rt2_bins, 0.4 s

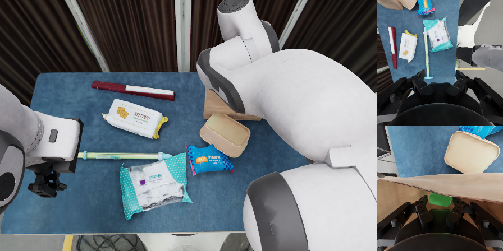R 634 -223 159, -4 -34 -94, 9 94 -34, 71. L 328 252 316, 0 2 -100, -100 1 0, 85. Camera 190 -12 869, 39 -1 -92, 0 -100 1

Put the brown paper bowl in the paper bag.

0 128 130 145 128 128 128 43 128 128 128 128 128 128 0
